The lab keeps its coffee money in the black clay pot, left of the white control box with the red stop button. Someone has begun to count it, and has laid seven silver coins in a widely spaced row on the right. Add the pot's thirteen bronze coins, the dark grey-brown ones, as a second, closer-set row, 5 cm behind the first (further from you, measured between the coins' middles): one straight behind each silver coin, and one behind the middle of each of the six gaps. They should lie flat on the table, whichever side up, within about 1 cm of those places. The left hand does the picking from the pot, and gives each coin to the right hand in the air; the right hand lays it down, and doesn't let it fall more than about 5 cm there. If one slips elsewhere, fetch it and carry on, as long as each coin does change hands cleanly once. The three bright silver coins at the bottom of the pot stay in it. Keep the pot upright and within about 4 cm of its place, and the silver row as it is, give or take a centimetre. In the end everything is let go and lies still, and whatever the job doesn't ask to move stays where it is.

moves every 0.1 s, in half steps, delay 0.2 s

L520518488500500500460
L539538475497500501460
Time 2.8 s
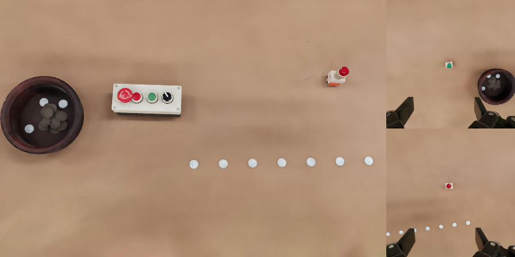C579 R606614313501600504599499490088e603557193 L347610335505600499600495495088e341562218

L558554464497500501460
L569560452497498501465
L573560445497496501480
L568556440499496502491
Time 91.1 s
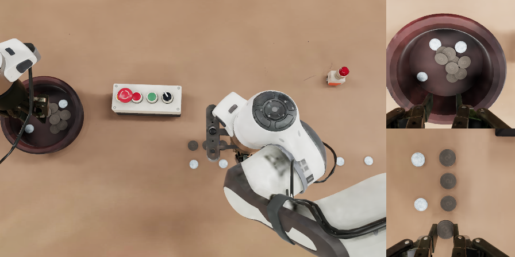C579 R536714280497600499498501600027e583565213 L410696293503598478600497502038e354565224

R513512509 L502508514
R513508509 L503506508
R513506509
R513506509
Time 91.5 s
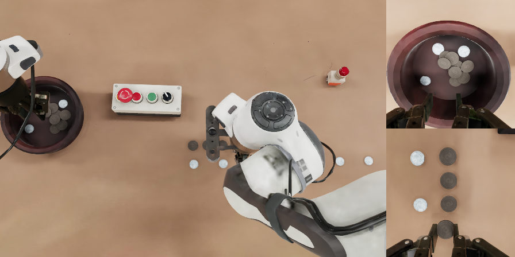C579 R536715279498600499498501600027e583566214 L410698296501598478600500501038e354566226

R514506507 L497496496
R513506506 L497494496
R507506504 L497494496
R504504502 L497494496
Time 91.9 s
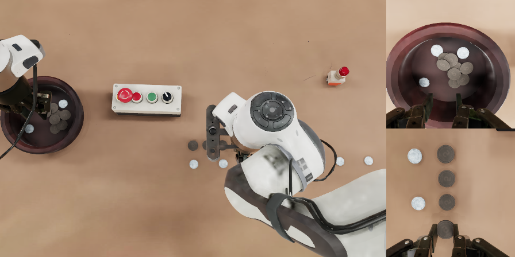C579 R537716280499600500499500600027e583566214 L410698296501597478600500501038e355567227

L497494496
L497494496
L497494496
L497496496
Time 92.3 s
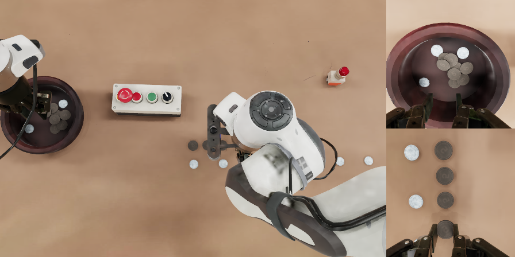C579 R538717281500600500499500600027e583566215 L410698296501597478600500501038e355567227

L498498495
L498502495
L498504495
L498504495
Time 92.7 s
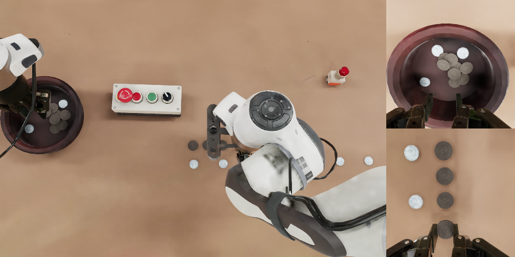C579 R537717281500600500499500600027e583566215 L410697296500598478600500501038e354567226

hold
hold
hold
hold
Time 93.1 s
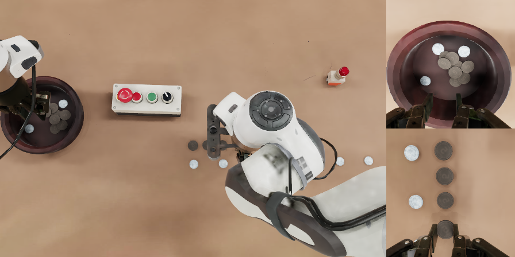C579 R537717281500600500499500600027e583566215 L409698295500597478600500501038e355567226

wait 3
R501504498 L511504505503516499500
R503508499 L518508509504530496500
R503512499 L526512511507544495500
R503516499 L529516513507552495500
R503520499 L529520514507556495500
R502520501 L529524514507556495500
